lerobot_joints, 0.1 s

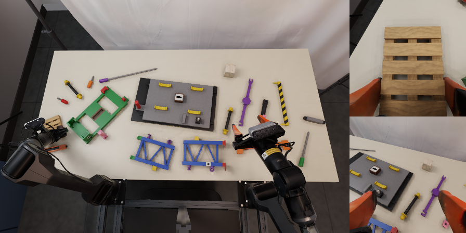R joints 17 35 -35 1 34 -1, 220 -227 290, 84 24 -49, 30 -95 4, 91. L joints 67 114 -51 -64 15 94, 251 605 16, 44 23 -87, 43 -90 -2, 79. Camera 2 -3 980, 33 3 -94, 2 -100 -3
{"right_j1.pos": 17.4, "right_j2.pos": 34.8, "right_j3.pos": -34.6, "right_j4.pos": 1.4, "right_j5.pos": 34.3, "right_j6.pos": -1.2, "right_grip.pos": 91, "left_j1.pos": 66.8, "left_j2.pos": 114.0, "left_j3.pos": -51.0, "left_j4.pos": -64.1, "left_j5.pos": 15.3, "left_j6.pos": 94.1, "left_grip.pos": 79}

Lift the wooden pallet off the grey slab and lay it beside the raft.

{"right_j1.pos": 17.4, "right_j2.pos": 34.8, "right_j3.pos": -34.6, "right_j4.pos": 1.4, "right_j5.pos": 34.3, "right_j6.pos": -1.2, "right_grip.pos": 91, "left_j1.pos": 66.8, "left_j2.pos": 114.3, "left_j3.pos": -51.4, "left_j4.pos": -64.0, "left_j5.pos": 16.1, "left_j6.pos": 94.1, "left_grip.pos": 38}
